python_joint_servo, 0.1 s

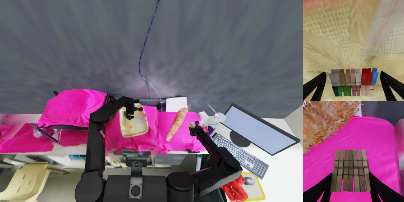R joints -45 62 73 -72 -76 3 6, 527 -439 193, 80 18 -57, 23 -97 1, 55. L joints 91 -12 -114 43 84 -53 -69, 584 129 307, 3 14 -99, -100 -8 -4, 89. Camera -74 -65 1305, 63 0 -77, 1 -100 1
right.servo_j([-0.781, 1.089, 1.277, -1.257, -1.319, 0.050, 0.107])
right.gripper.move(0.055)
left.servo_j([1.595, -0.206, -1.992, 0.755, 1.460, -0.927, -1.205])
left.gripper.move(0.089)

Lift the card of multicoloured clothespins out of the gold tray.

right.servo_j([-0.783, 1.088, 1.279, -1.255, -1.320, 0.048, 0.116])
right.gripper.move(0.075)
left.servo_j([1.592, -0.211, -1.990, 0.759, 1.455, -0.928, -1.203])
left.gripper.move(0.057)
